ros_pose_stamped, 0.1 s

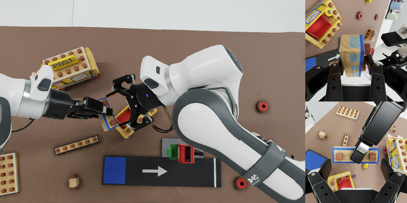R 512 108 309, -25 78 -57, 91 39 15, 87. L 504 139 285, -12 -78 -62, 15 -63 76, 44. Camera 450 10 878, 15 -2 -99, 0 -100 2
right_pose: {position: {x: 0.5120, y: 0.1081, z: 0.3092}, orientation: {x: -0.458, y: -0.759, z: -0.306, w: 0.348}}
right_gripper: {position: 0.0866}
left_pose: {position: {x: 0.5041, y: 0.1386, z: 0.2854}, orientation: {x: 0.899, y: 0.042, z: -0.085, w: 0.428}}
left_gripper: {position: 0.0437}

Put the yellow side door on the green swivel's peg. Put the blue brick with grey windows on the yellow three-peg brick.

right_pose: {position: {x: 0.5098, y: 0.1148, z: 0.3033}, orientation: {x: -0.461, y: -0.757, z: -0.307, w: 0.346}}
right_gripper: {position: 0.0873}
left_pose: {position: {x: 0.5022, y: 0.1385, z: 0.2859}, orientation: {x: 0.899, y: 0.044, z: -0.085, w: 0.429}}
left_gripper: {position: 0.0036}
